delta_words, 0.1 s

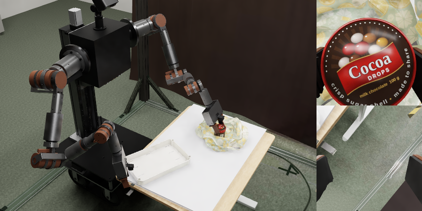R -149 1186 1129, 23 96 -15, 11 -18 -98, 72. L 352 1234 1577, 42 87 -24, -49 0 -87, 66. Camera 1318, 0 56 83, 100 0 0

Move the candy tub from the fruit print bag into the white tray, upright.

R right 0 tipaway 0 L up 41 near 1 tipaway 0 close 7
